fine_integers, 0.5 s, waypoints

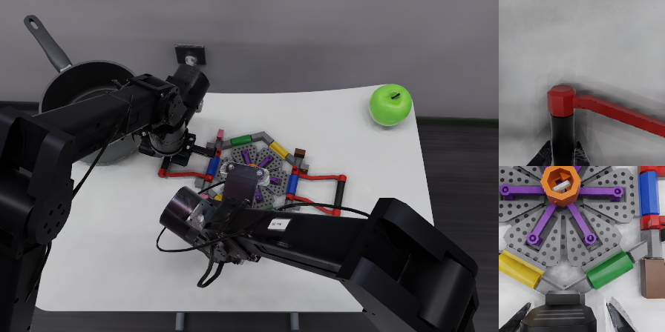R 287 -15 50, 48 -15 -86, -24 -97 3, 47. L 424 127 18, 15 12 -98, -24 -96 -15, 13. Camera 19 -13 841, 42 -2 -91, 0 -100 2
28744,-1461,4995,29211,-3468,7853,4747,42448,12695,1770,-29708,3804,-1995,1346

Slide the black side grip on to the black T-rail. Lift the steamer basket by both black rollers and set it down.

27568,-1032,8284,29208,-3517,7996,4945,42142,12881,1348,-29665,3824,-1739,0
